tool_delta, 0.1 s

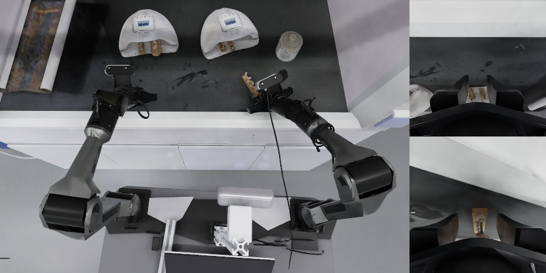R 189 832 426, -31 72 62, -89 0 -46, 51. L -226 757 389, 0 85 53, -100 0 0, 29. Camera 852, 0 95 31, 100 0 0

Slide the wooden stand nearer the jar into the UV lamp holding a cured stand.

R502503499499501499501 L500500500500500500499
